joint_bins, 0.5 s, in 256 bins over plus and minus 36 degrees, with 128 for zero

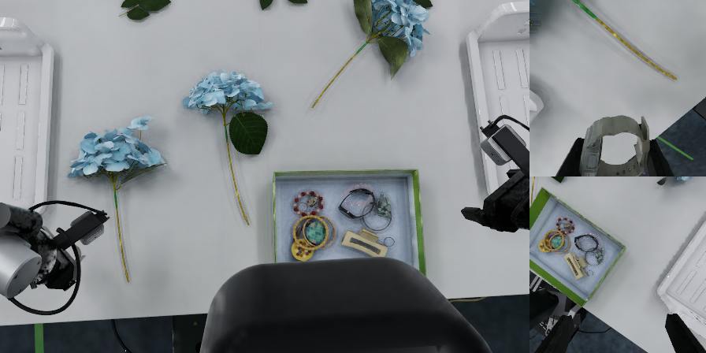R joints 16 -80 -20 -129 -82 65 -94, 261 -339 266, 22 24 -95, 57 -82 -7, 87. L joints -7 74 -23 -113 58 64 107, 216 373 110, 1 -2 -100, -78 -62 0, 54. Camera 166 13 1055, 18 -1 -98, -6 -100 0

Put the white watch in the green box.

128 128 128 128 128 128 128 255 76 44 87 138 71 153 79 114
